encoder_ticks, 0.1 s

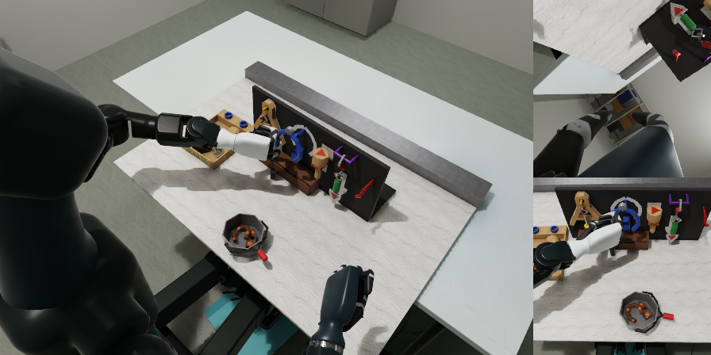R joints 13 -81 -6 -41 -79 4 6, 380 -352 255, 89 -8 -46, 34 78 52, 23, tips -6 70 200, 0 112 197, -12 80 139, -35 88 135, -57 99 133. L joints -68 38 -70 14 123 -5 16, 612 65 190, 97 -2 -25, -3 -100 -3, 10, tips -15 88 186, -7 154 171, 5 111 123, 28 117 119, 51 127 115. Camera 28 -422 942, 47 43 -77, 67 -74 0
2192,1126,1983,1582,1148,2098,2120,23,-6,70,200,0,112,197,-12,80,139,-35,88,135,-57,99,133,1272,2482,1255,2207,3447,1993,2225,10,-15,88,186,-7,154,171,5,111,123,28,117,119,51,127,115

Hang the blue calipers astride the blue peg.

2186,1124,1983,1583,1152,2098,2123,25,-6,71,200,0,111,197,-12,80,139,-35,88,135,-57,99,133,1266,2469,1252,2242,3452,2003,2245,0,-15,87,186,-7,153,171,5,111,123,28,117,119,51,127,115
